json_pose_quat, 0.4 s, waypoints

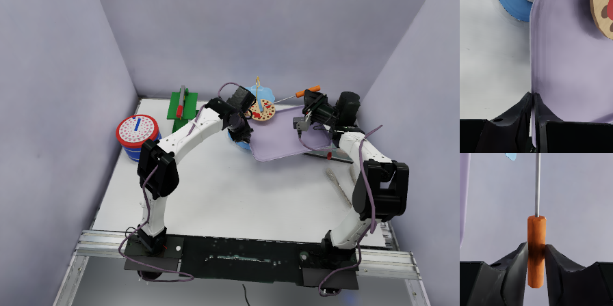R 521 -216 297, 72 67 -16, -6 29 96, 19. L 370 -2 199, 45 -26 -85, 29 -86 42, 4. Camera -194 35 921, 56 3 -83, 6 -100 1
{"right": {"position": [0.521, -0.216, 0.297], "rotation": [0.332, 0.212, 0.731, 0.557], "gripper": 0.019}, "left": {"position": [0.370, -0.002, 0.199], "rotation": [0.181, 0.943, 0.191, 0.204], "gripper": 0.004}}

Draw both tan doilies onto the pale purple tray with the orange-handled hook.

{"right": {"position": [0.513, -0.226, 0.282], "rotation": [0.342, 0.263, 0.732, 0.527], "gripper": 0.000}, "left": {"gripper": 0.000}}
